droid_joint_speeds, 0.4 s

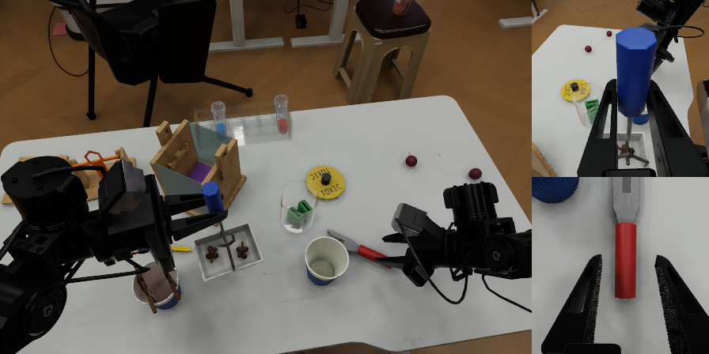R joints -1 98 -36 4 31 -49, 286 -250 53, 39 53 -75, 81 -59 1, 40. L joints -24 97 -59 -24 -55 11, 298 41 285, 17 -98 -9, -99 -17 1, 20. Camera 74 13 688, 54 -9 -84, -16 -99 0

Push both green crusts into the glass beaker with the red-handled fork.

[0.00, 0.00, 0.00, 0.00, 0.00, 0.00, 0.57, -0.26, 0.09, 0.36, -0.49, 0.33, -0.07, 1.00]
